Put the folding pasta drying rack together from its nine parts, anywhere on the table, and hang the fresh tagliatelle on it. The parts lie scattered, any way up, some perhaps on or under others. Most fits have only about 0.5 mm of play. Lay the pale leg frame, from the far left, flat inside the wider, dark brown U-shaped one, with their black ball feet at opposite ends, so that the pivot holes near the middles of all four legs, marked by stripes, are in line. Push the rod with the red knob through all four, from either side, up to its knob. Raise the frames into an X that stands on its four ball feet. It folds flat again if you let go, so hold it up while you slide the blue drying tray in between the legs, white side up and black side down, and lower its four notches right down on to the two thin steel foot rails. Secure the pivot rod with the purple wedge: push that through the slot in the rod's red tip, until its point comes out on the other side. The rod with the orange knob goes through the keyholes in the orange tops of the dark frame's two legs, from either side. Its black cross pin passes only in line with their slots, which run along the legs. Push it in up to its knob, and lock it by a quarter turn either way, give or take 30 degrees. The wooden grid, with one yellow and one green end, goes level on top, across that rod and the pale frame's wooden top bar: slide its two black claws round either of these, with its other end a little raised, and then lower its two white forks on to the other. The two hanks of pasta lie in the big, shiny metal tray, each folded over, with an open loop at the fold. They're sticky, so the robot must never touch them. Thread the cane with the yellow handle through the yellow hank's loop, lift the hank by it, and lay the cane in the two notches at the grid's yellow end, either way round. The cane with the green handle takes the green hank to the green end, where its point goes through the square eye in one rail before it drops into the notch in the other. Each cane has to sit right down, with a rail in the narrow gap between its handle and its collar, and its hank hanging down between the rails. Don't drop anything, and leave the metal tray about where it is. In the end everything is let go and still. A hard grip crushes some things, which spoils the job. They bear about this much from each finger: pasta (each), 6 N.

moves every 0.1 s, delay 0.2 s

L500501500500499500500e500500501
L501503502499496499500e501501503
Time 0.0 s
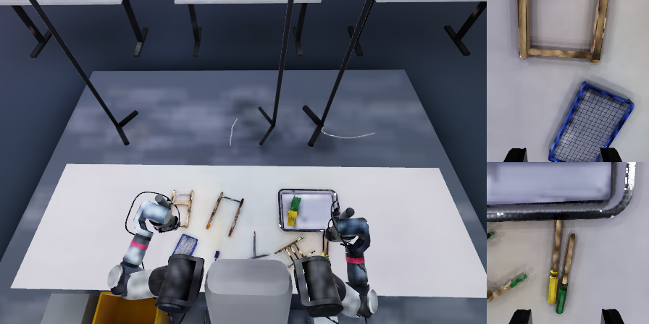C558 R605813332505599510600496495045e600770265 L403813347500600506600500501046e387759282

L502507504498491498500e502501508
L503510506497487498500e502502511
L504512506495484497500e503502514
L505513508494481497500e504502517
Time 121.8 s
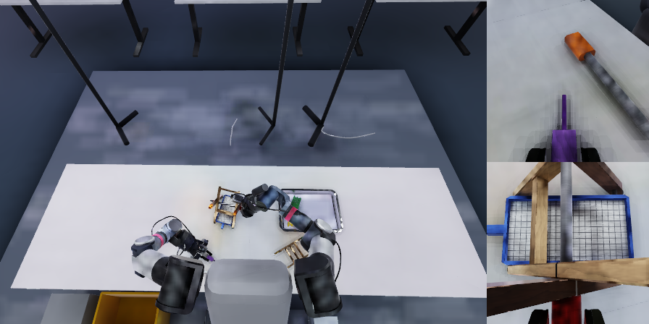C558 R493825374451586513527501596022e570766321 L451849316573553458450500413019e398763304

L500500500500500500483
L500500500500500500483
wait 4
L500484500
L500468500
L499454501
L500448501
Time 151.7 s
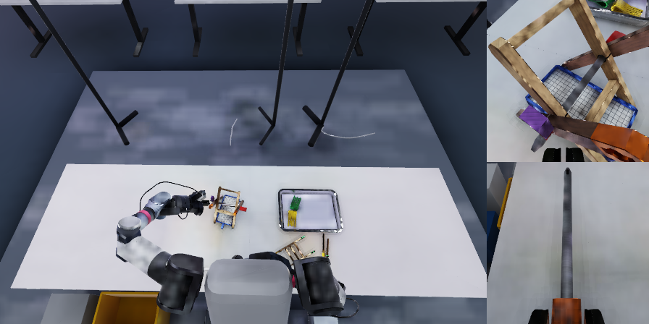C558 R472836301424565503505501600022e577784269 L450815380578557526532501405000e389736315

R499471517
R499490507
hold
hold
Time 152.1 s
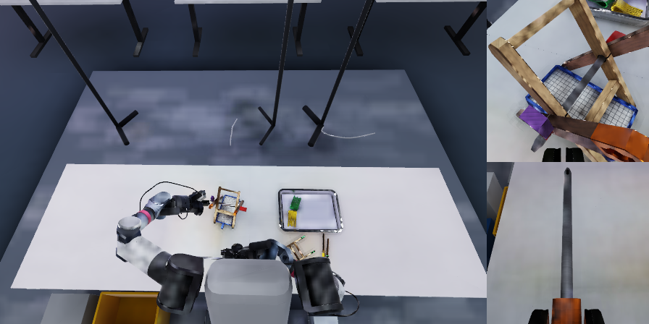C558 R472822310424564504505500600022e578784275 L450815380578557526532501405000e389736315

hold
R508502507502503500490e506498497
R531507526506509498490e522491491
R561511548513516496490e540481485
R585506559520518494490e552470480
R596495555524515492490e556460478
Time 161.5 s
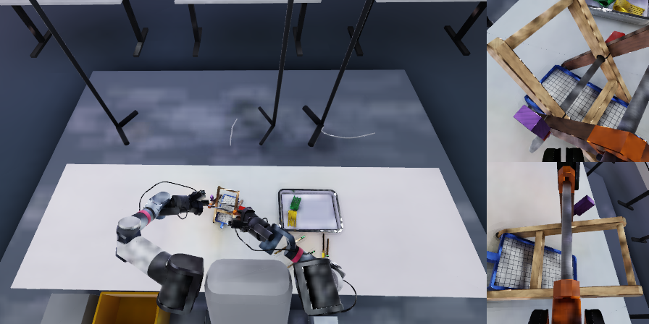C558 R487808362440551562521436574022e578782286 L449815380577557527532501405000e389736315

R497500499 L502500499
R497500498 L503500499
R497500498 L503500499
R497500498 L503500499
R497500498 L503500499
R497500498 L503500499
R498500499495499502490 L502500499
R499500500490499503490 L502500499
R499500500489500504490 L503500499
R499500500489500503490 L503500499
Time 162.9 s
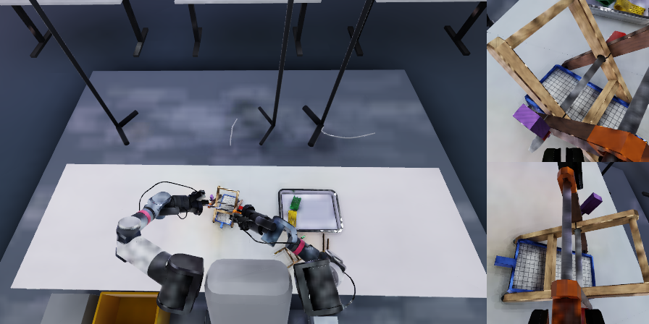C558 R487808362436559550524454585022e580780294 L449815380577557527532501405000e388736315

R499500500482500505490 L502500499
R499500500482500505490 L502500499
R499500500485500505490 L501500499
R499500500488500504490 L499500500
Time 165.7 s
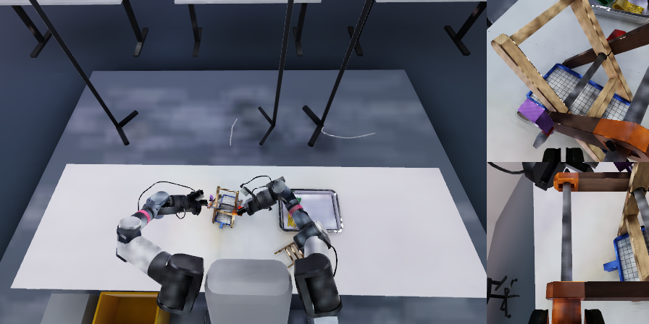C558 R486808362414542472517577562022e565768322 L447815380578557526531501405000e389736315

R500500499500500500515
R500500500500500500512
hold
hold
hold
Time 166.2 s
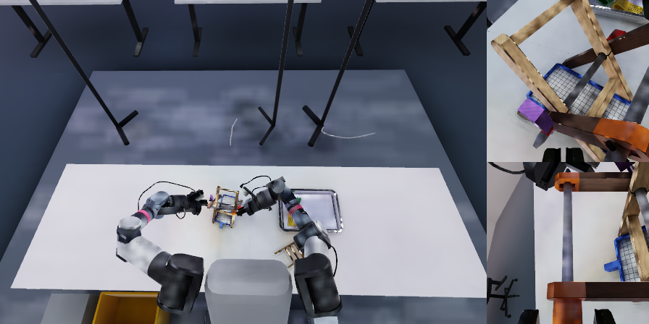C558 R486808362414542472517577562035e565768321 L447815380578557526531501405000e389736315

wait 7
R506499500
R511497501
R515496502
R509497501
R508497500
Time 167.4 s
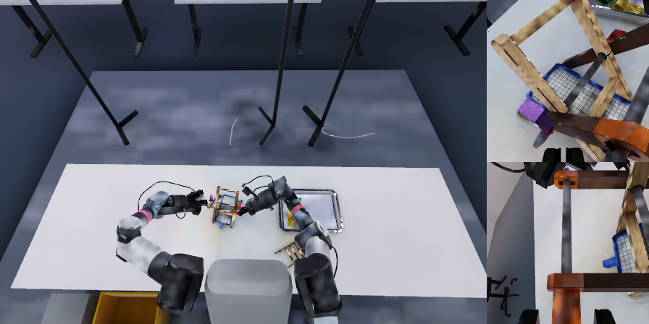C558 R489807362414542472517576562035e567767321 L447815380578557526531501405000e389736315

R509496500
R512495501
R510495500
R507497500
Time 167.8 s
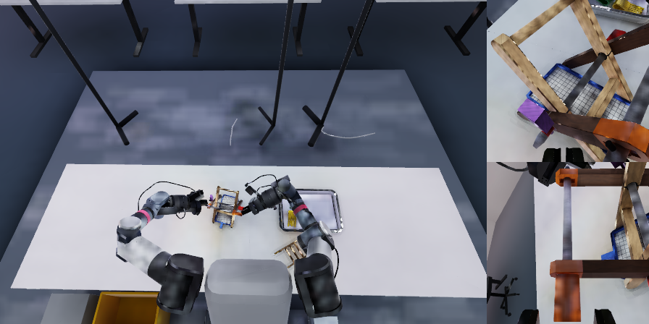C558 R493806363414542472517576562035e569767321 L447815380578557526531501405000e389736315

R512484499
R520470498
R515479500
R505495500
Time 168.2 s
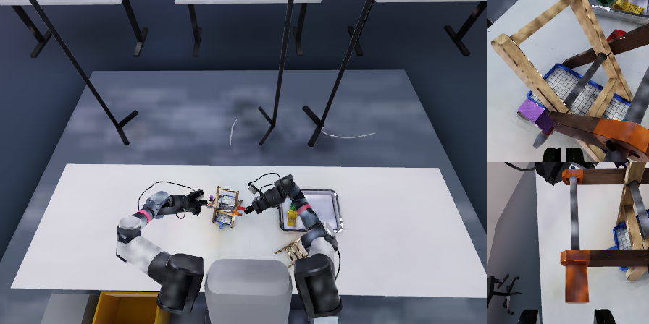C558 R497801362414542472517577562035e573767320 L447815380578557526531501405000e389736315

hold
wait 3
R500502498e501501498
R503509496501501499500e503505493
R508518494501504497500e507510486
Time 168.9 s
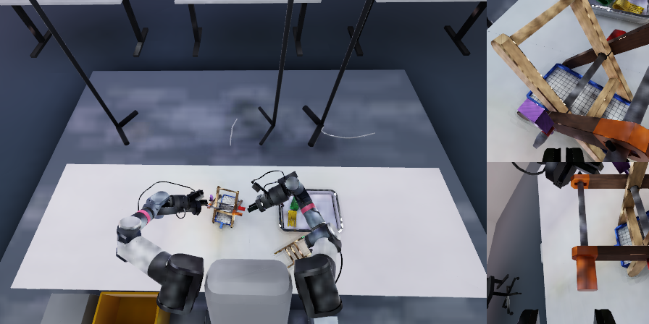C558 R500798362414542472517576562035e577766319 L447815380578557526531501405000e389736315

R513526492502506496500e510514478
R517532490503508495500e512517471
R522536487503510493500e514518464
R527539484503511492500e515517458
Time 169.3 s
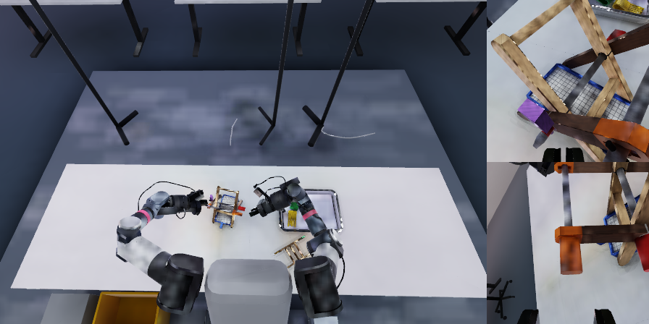C558 R503806359414546478524574563035e579770312 L447815380578557526531501405000e389736315

R532540482505512491500e515515452
R537539480506513490500e515512447
R541535478506514488500e514508443
R545531476506514487500e513503441
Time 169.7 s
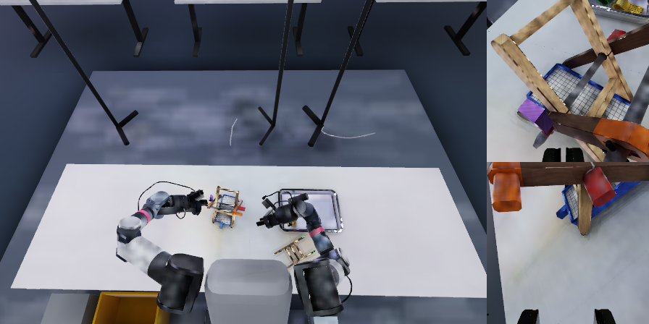C558 R515822352419558495543566562035e585777294 L447815380578557526531501405000e389736315

R549526474507513486500e512497439
R552521473508513484500e510492439
R552513472508512484500e508487440
R551506471507510484500e506482444
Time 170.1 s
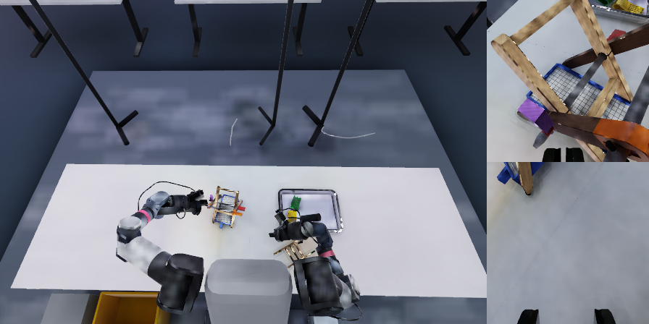C558 R534834342433572517566548557035e590777269 L447815380578557526531501405000e389736315

R549501473507509484500e504479449
R545495475507507485500e502477454
R540491477506505486500e501477461
R533490481505504487500e500478468
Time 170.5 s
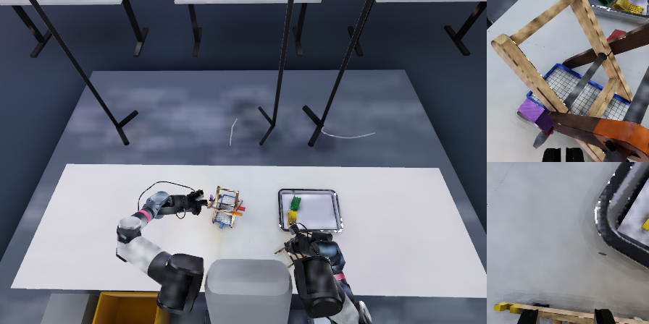C558 R554836331455583534583525551035e592771247 L447815380578557526531501405000e389736315

R526490485504503489500e500481475
R519491489504502492500e499485482
R511494494502501496500e500491489
R505497498e500497497
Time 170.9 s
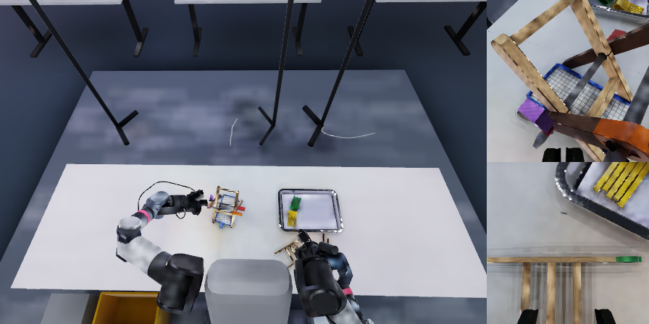C558 R566833324471586541588507547035e591763235 L447815380578557526531501405000e389736315

R502498501
hold
hold
hold
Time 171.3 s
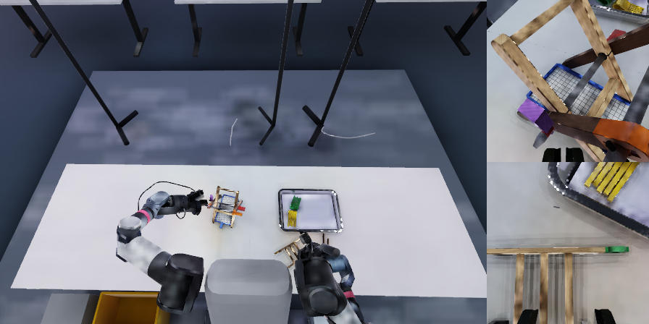C558 R568831322473587542588504547035e591761233 L447815380578557526531501405000e389736315

R500505502501500499482
R499512502501500499482
R497515502500500500490
R497513503
R498512503
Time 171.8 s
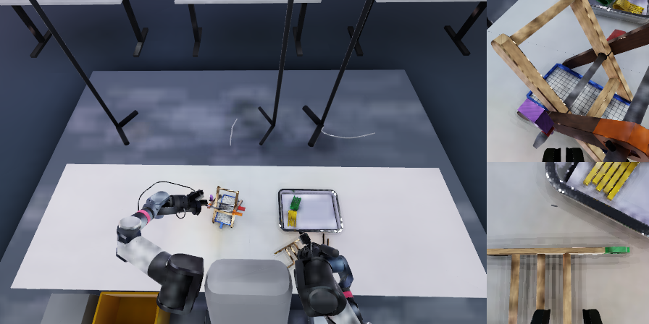C558 R568834323474587543588503547018e590762233 L447815380578557526531501405000e389736315

R498511502
R498510502
R498509502
R499508502
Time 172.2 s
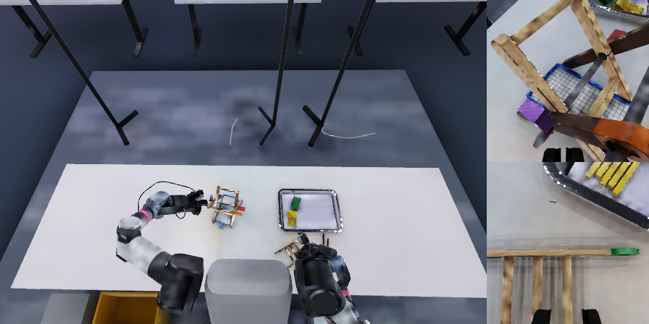C558 R568839324474587543588503547018e589764235 L447815380578557526531501405000e389736315

R499507501
R499506501
R499506501
R499506502
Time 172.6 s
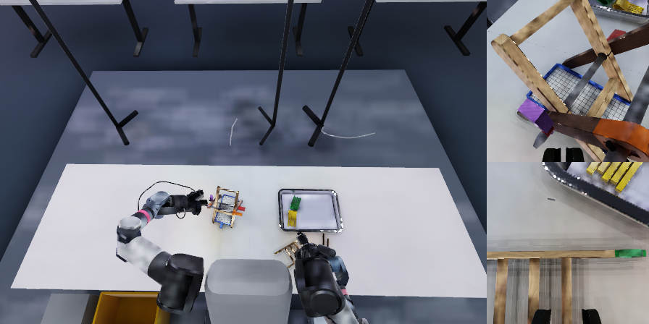C558 R567842324474587543588503547018e588766236 L447815380578557526531501405000e389736315

R499505501
R499505501
R499505501
R499504501
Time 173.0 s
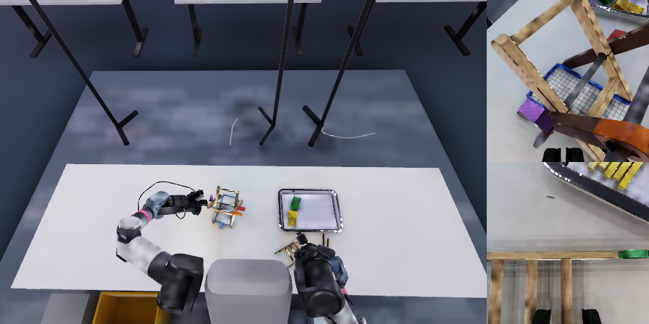C558 R567844325474587543588503547018e588767236 L447815380578557526531501405000e389736315

R499503501
R499503501
R499503501
R499503501
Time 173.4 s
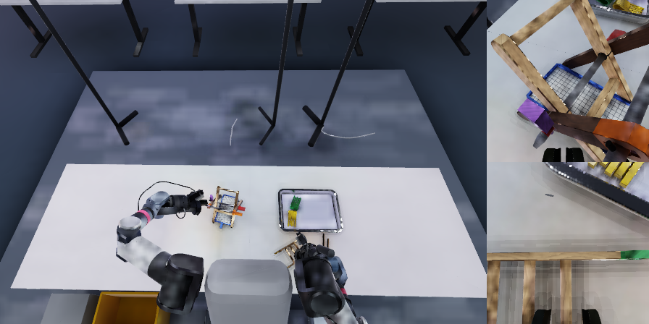C558 R567845325474587543588503547018e588767237 L447815380578557526531501405000e389736315

R499503501
R499503501
R499503500
R499503500
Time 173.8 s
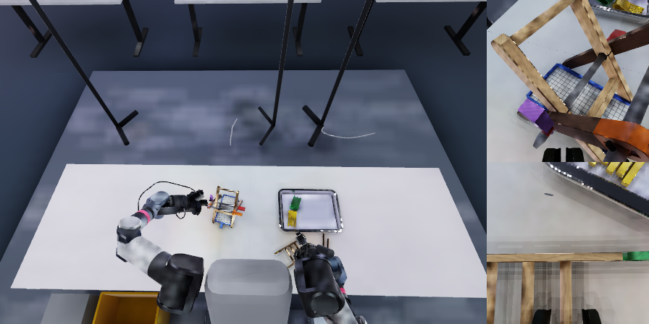C558 R567846325474587543588503547018e587768237 L447815380578557526531501405000e389736315

R499503501
R499503501
R499503501
R499503501
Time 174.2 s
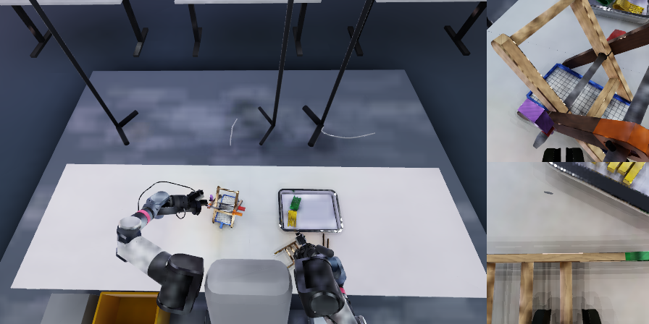C558 R567847325474587543588503546018e587768238 L447815380578557526531501405000e389736315

R499501501
hold
hold
hold
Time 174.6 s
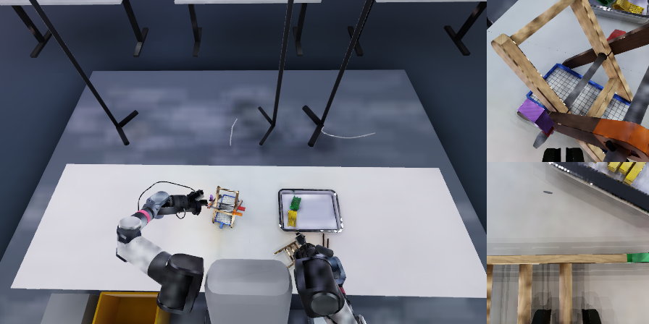C558 R567848326474587543588503547018e587769238 L447815380578557526531501405000e389736315

R500500500501499500482
R500500500501499500482
R500501499500500500492
R500501499499500500492
R500501499500500500492
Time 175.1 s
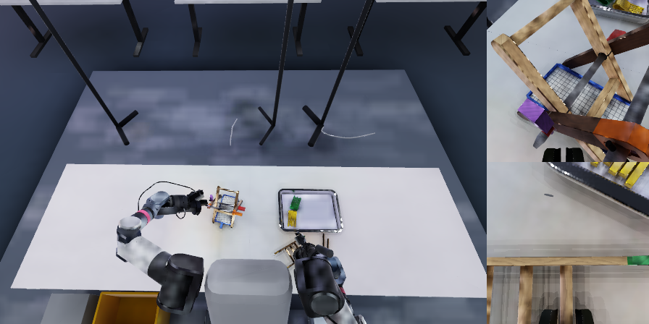C558 R566848326474586544588503547009e587768238 L447815380578557526531501405000e389736315

hold
hold
R501487499
R501474499
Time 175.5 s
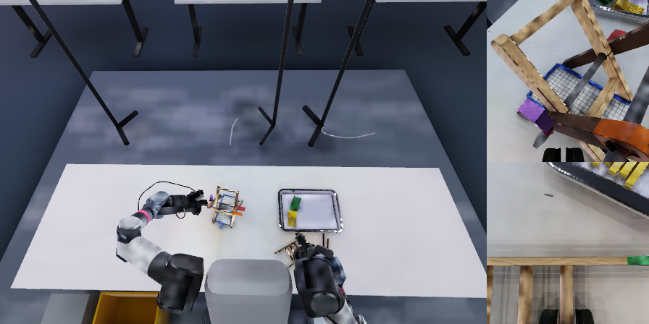C558 R566848326474586544588503547009e587768238 L447815380578557526531501405000e389736315

R501461503
R500456502
R501453502
R501453502
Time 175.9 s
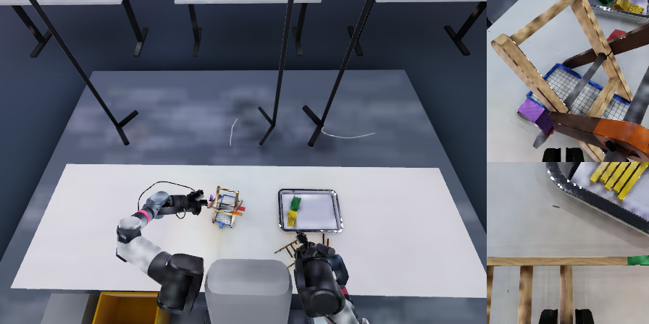C558 R566837325474587543588504547009e589765236 L447815380578557526531501405000e389736315

R501453503
R501453502
R501472502
R501491502
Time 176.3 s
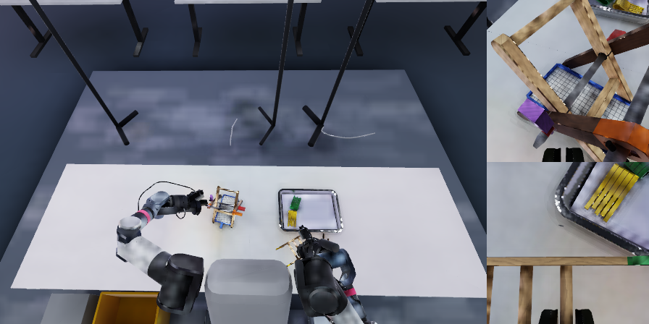C558 R566818325474586543588504547009e594760234 L447815380578557526531501405000e389736315

hold
hold
L494488502
L487476504
L485469505
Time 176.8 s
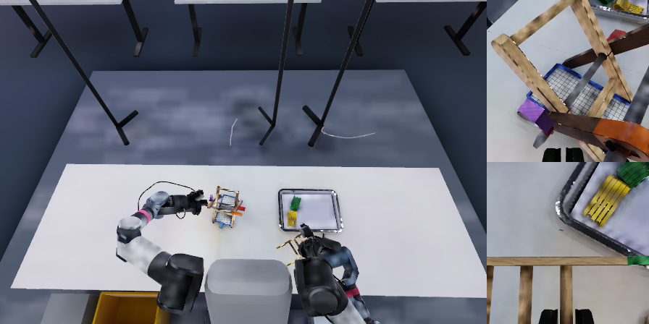C558 R566814325474586543588503547009e595758234 L446814380578557526532501405000e388735314

L488468504
L494482502
L499496500
L502501498
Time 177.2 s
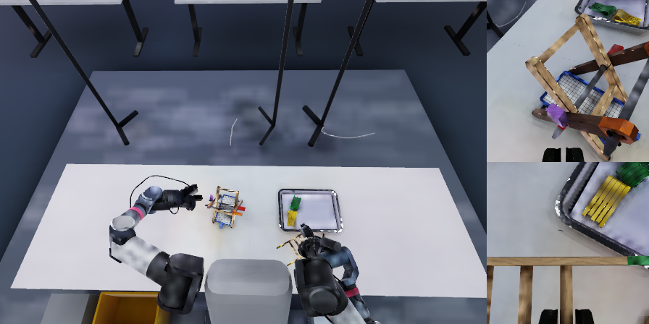C558 R567813326474586543588503547009e595758234 L442803383578557527532501405000e386729313

L501501498
hold
hold
L500500498500502501500e501500501
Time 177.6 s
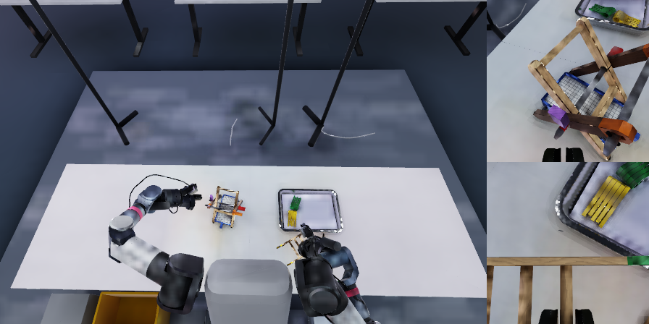C558 R567813326474586543588503547009e595758234 L442802382578557527532501405000e385728313

L500498495500504501500e500500499
L500496492500506502500e498501497
L497495488500509504500e497500495
L493494485500511505500e496499494
L488494484500511508500e496499493
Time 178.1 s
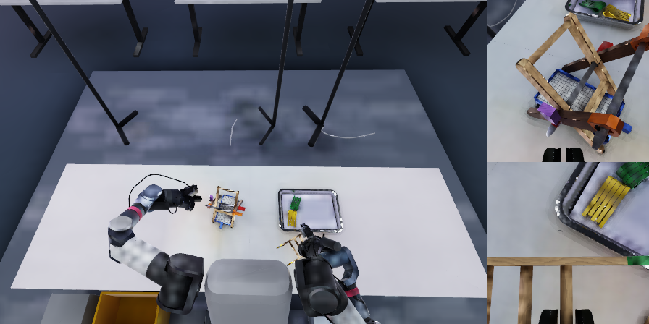C558 R567813326474586543588503547009e595758234 L442802379578559521525501403000e385728312

L481496484500511511500e495498491
L475497485499510513500e495498491
L469498486499508514500e495497491
L465498489499507516500e495496491
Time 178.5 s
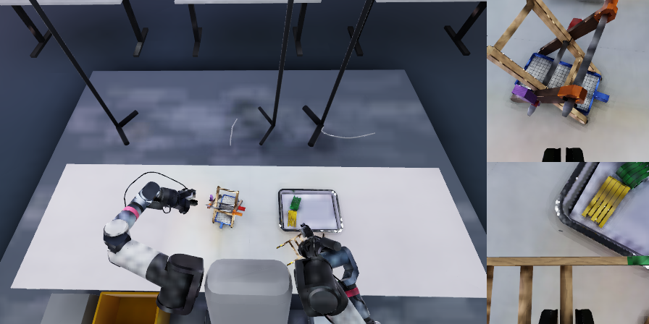C558 R567813326474586543588503547009e595758234 L435801372572569508508502400000e383728309

L463498491499505517500e496497492
L464497495499503515500e496497493
L467497496499501513500e497497494
L473497498500500511500e497497495
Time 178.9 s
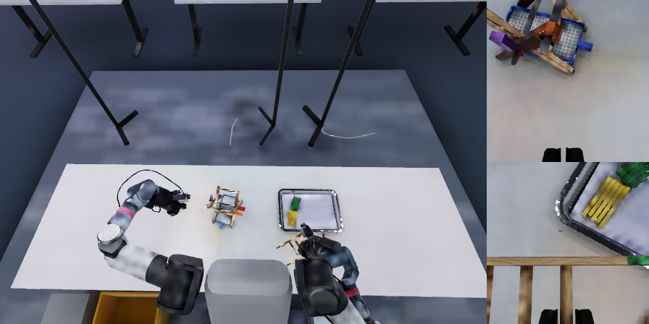C558 R567813326474586543588503547009e595758234 L421800368554584500499501400000e382727306

L483497499500500507500e498498497
L494498500e499499499
L498499500
hold
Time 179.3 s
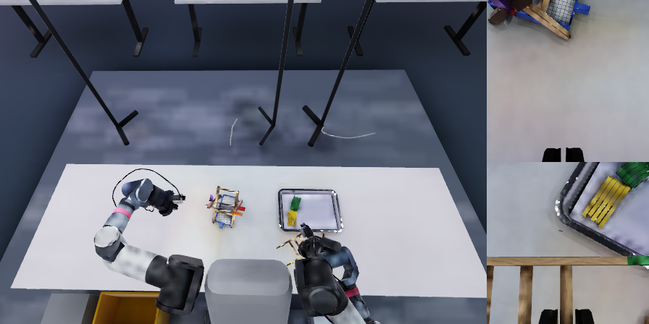C558 R567813326474586543588503547009e595758234 L412800367543590500498500400000e381726305

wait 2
R497500502e500503503
R491501508500498502492e500509509
R482501516501496504492e498517518
R473500524502495505492e496523526
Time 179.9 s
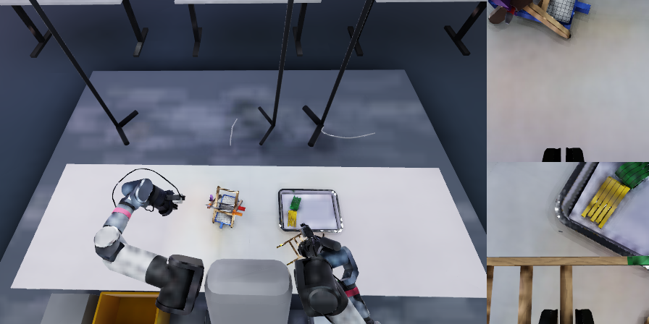C558 R566813326473586543588503547009e595760236 L411799367543591500498500400000e381726304

R464498530503493507492e494527534
R457495534504492507492e492529542
R451491535504490507492e490528548
R447487535504488506492e488525553
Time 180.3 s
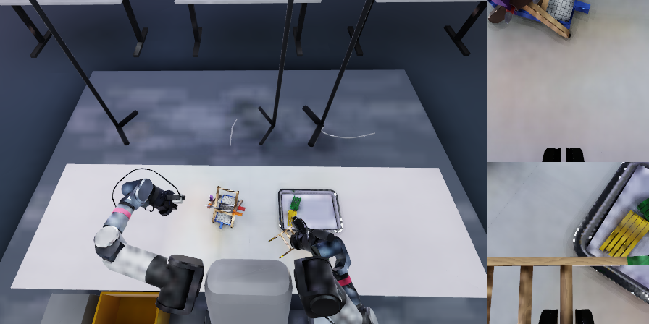C558 R554813337463582544583508555009e594769248 L411799367542591500498500400000e381726304

R446484533504486505492e486520556
R446482529504486504492e484515555
R450480524504487502492e483510552
R455481519503488501492e484505547
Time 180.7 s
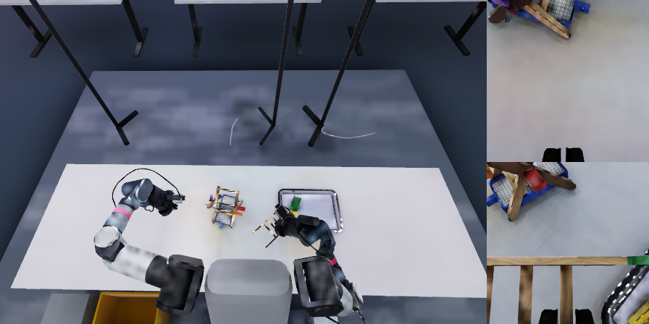C558 R533807351449576540572511569009e589778268 L411799367542591500498500400000e381726304

R463483515503489500492e486502539
R472487510503491500492e489500529
R483492505502495500492e493499517
R493498501e497500507
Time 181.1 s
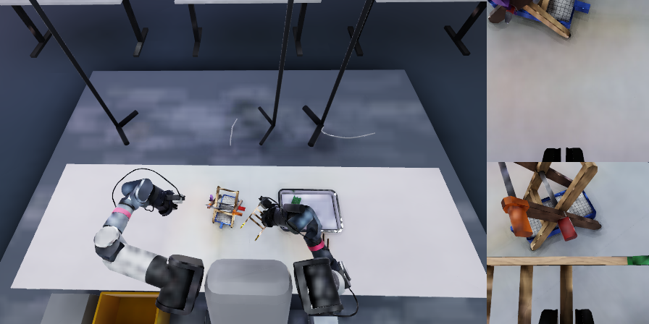C558 R516800359442574535560509580009e584780286 L411799367542591500498500400000e381726304

R498500500
hold
hold
hold
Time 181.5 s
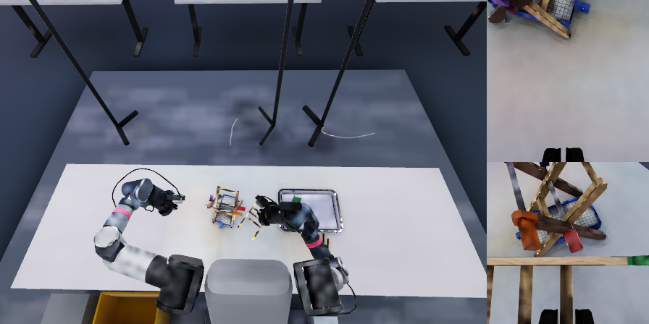C558 R513798359441573534557508582009e582780290 L411799367542591500498500400000e381726304

R496501502e498500505
R485501507500497500492e493499514
R472500513501494499492e486497527
R459499518501492498492e479494538
R450498520502491497492e473490545
R446497521504490494492e469484548
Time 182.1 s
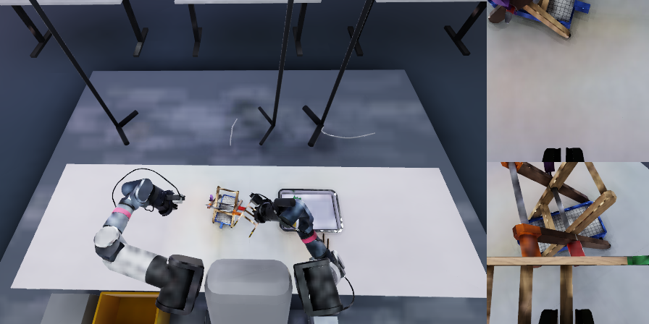C558 R506799363441574531553507585009e578779297 L411799367542591500498500400000e381726304

R446497521506489491492e466478548
R449495520507489490492e465473546
R456495519508490488492e466470540
R464494519510492488492e468469533
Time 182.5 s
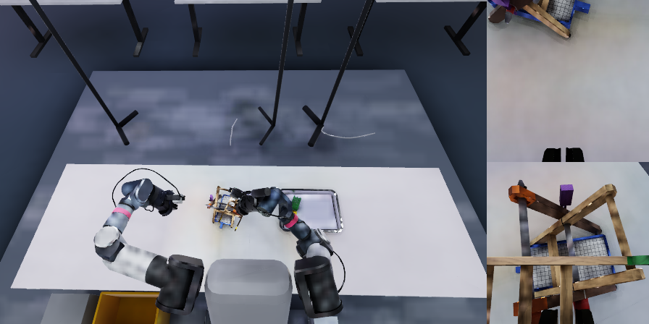C558 R484799372444578527540498591009e566772316 L411799367542591500498500400000e381726304

R472493518510494489492e473472526
R481494515508496491492e479477518
R489496510505498494492e487486510
R496498504502499498492e495494504
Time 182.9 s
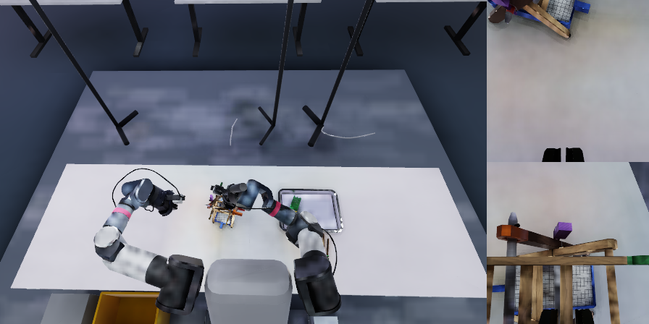C558 R471796380454583532529480594009e555761329 L411799367542591500498500400000e381726304

hold
hold
hold
hold
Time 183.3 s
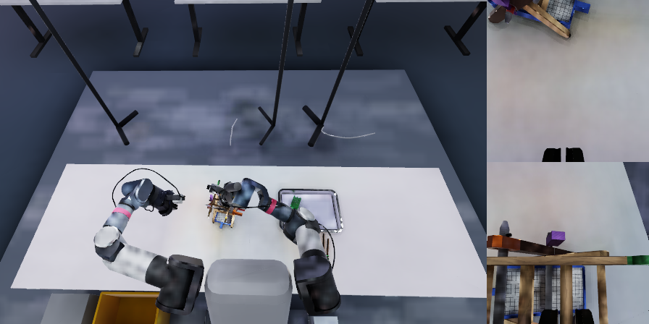C558 R469796381457584533527477593009e552758331 L411799367542591500498500400000e381726304

R501506501
R501510502
R502513502
R501510502
R501509502e503496503
R500508502500499499492e503495503
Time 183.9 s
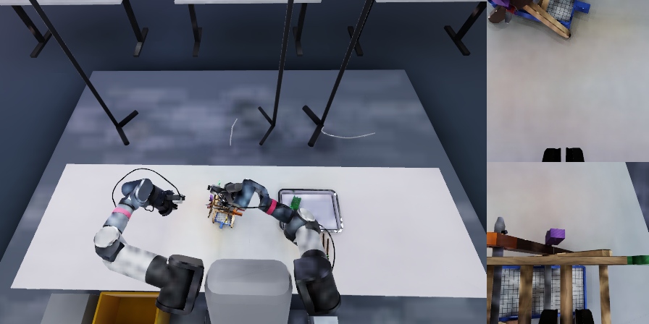C558 R469799382457584533527477593009e552758331 L411799367542591500498500400000e381726304

R502507503
R501506502
R501505501
R501504502
